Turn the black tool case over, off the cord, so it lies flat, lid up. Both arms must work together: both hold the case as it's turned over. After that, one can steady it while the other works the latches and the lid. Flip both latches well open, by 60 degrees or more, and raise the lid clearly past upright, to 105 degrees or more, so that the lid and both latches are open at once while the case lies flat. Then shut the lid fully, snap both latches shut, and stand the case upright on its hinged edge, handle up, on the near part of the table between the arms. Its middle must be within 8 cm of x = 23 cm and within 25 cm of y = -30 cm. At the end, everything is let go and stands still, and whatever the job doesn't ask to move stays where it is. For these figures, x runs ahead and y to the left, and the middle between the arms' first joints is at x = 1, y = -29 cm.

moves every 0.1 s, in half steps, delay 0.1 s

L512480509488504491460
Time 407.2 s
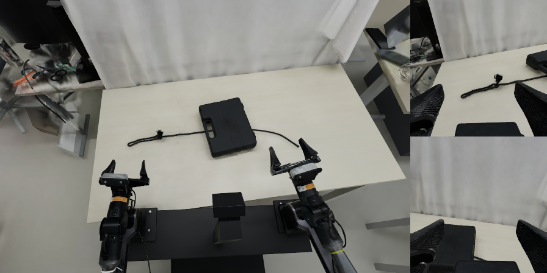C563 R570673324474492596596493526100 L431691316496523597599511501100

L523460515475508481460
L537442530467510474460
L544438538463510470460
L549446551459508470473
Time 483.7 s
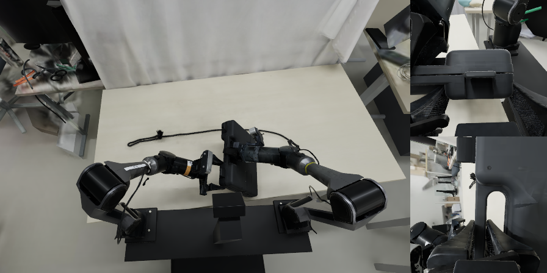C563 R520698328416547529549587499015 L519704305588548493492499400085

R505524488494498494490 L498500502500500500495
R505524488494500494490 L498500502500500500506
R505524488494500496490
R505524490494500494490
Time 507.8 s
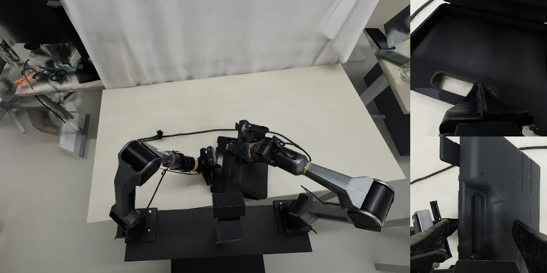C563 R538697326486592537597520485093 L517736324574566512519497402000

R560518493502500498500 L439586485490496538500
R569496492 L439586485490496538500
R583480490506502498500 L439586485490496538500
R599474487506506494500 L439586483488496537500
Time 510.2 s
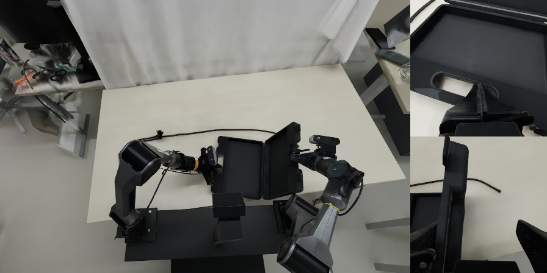C563 R593692321499582558598511486100 L518735324574566512518497402000

R539526476489500485500 L437586481488494537500
R541526474489500483500 L435588481488496537500
R541526476489500483500 L435588481488496537500
R533522480489500487500 L435588481488496537500
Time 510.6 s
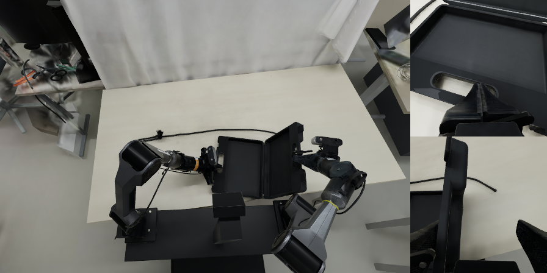C563 R596693320501582557599508486100 L518735325574566512518497402000

R527520481491500489500 L433588483488494537500
R523518483490500491500 L433588483488494537500
R523516485493502490500 L433588481488496539500
R521516487492502492500 L433588481488496539500
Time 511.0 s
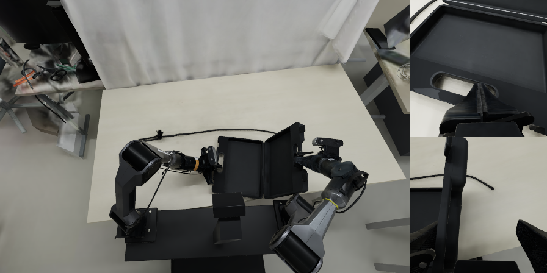C563 R598694319502583555599507487100 L518735324574566512518497402000

R521514487494502492500 L433588481488494539500
R521514487494502492500 L433588483488494537500
R521514487494502492500 L433588483488494539500
R521514489494502492500 L433588481488496539500
R519514489494502492500 L433588481488496539500
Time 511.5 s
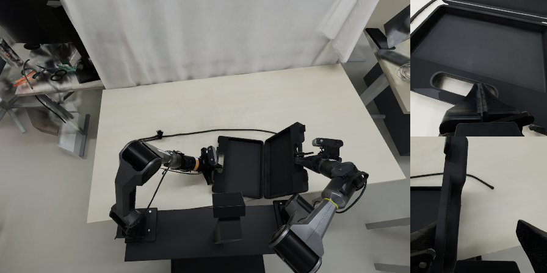C563 R598694319502583555599506488100 L518735324574566512518497402000

R519512489494504492500 L433588483488494537500
R498492500499502490460 L433588483488494539500
R477472511503500488460 L433588483488494539500
R479454513507504478460 L433588481488496539500
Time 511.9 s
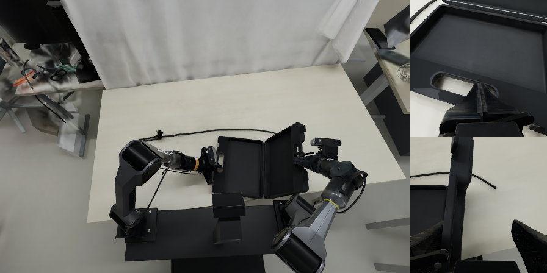C563 R595694319500584554599506490077 L518735324574566512518497402000

R489438517510508470460 L433588483488494539500
R499430522516510471460 L433588483488494537500
R509422528520512471461 L433588483488494539500
R535442524519510477476 L433588483488494539500
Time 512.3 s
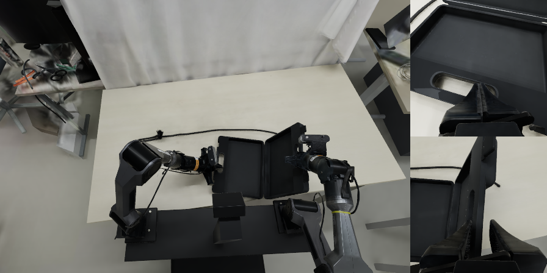C563 R589691319507586550600497492019 L518735324575566512518497402000

R557464519517506481486 L431588482488494539500
R575474518519502481486 L429588482488494539500
R581476520521498477486 L427590484488492541500
R559498523515500487490 L425592486488492541500
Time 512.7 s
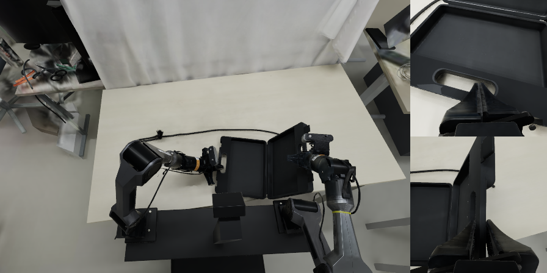C563 R592691319509586550599497487014 L519735324575565511517497401000

R539520526510500497490 L423592486488492541500
R533514528510500495490 L423592486488492541500
R507504528510502501490 L423592486488492541500
R477496525508504508490 L423594486488492541500
